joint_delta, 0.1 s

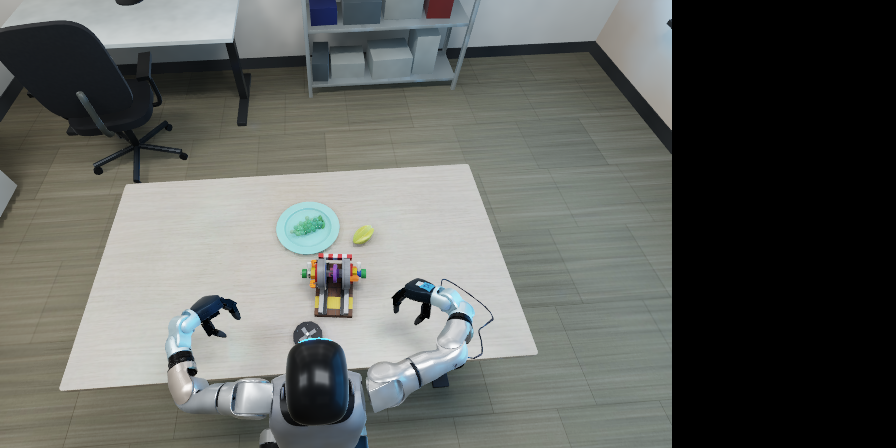R joints -61 -84 85 44 34 -69 24, 226 -259 148, -65 50 -57, 63 78 -3, 52, tips -57 50 113, -55 112 120, -62 49 36. L joints -18 61 -1 31 -7 -36 -44, 240 264 142, -35 -47 -81, 82 -57 -3, 48, tips 4 53 125, 5 112 132, 42 42 54. Camera -154 -32 1215, 56 -3 -83, -7 -100 -1

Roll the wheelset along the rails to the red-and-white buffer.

done
